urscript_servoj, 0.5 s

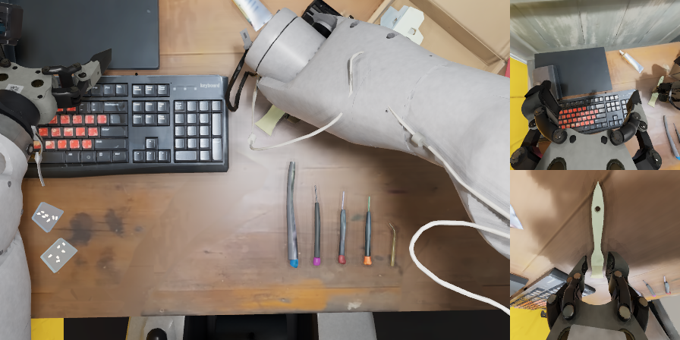R joints 10 -93 -58 -67 126 40 -3, 416 -49 13, 0 0 -100, -60 -80 0, 34. L joints 90 -85 -94 -126 77 -8 -64, 450 240 207, 78 -14 -61, -16 -99 3, 121. Camera 290 -6 858, 1 1 -100, 1 -100 -1
servoj([0.1793, -1.6309, -1.0122, -1.1763, 2.1983, 0.7045, -0.0561]) # right
rq_move(184) # right
servoj([1.5748, -1.4876, -1.6340, -2.1951, 1.3446, -0.1348, -1.1197]) # left
rq_move(0) # left

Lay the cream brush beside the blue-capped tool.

servoj([0.1797, -1.6289, -1.0146, -1.1717, 2.1925, 0.7053, -0.0411]) # right
rq_move(255) # right
